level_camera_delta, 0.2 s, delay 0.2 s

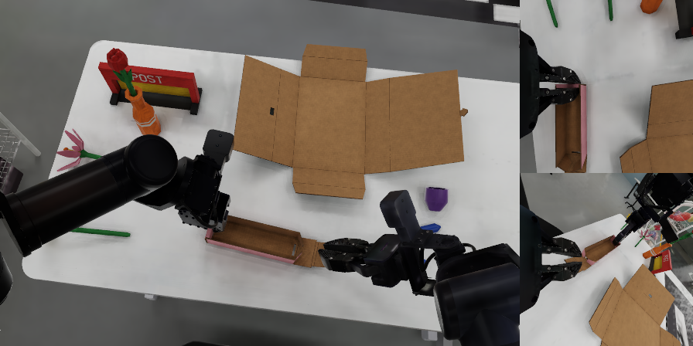R 134 860 176, -68 70 23, 64 41 65, 11. L -100 900 245, -1 100 0, 97 1 -24, 8. Camera 926, 0 93 37, 100 0 0

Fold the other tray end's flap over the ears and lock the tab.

R516503496495525523489 L500500500500500500492
